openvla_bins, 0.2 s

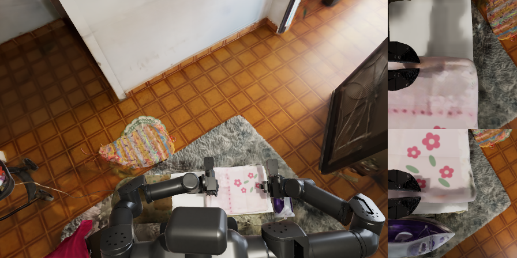R 371 304 1271, 1 21 98, 100 -3 0, 10. L 80 325 1262, 3 39 92, 100 -5 -1, 9. Camera 1410, -2 -40 -92

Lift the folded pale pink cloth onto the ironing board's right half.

145 131 139 129 127 128 0 145 131 139 128 127 128 0
